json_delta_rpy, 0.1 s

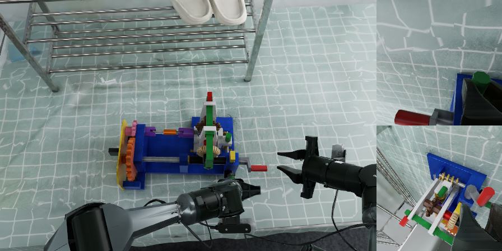R 236 -244 153, 46 57 -68, -86 9 -51, 28. L 194 -121 74, 33 -20 -92, 7 98 -18, 15. Camera -8 -1 899, 43 -1 -90, -5 -100 -1

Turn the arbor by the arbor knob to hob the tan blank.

{"right": {"grip": 0.30}, "left": {"position": {"x": 0.0, "y": -0.9, "z": -3.7}, "rotation": {"roll": 0.4, "pitch": 0.1, "yaw": 0.1}, "grip": 0.00}}
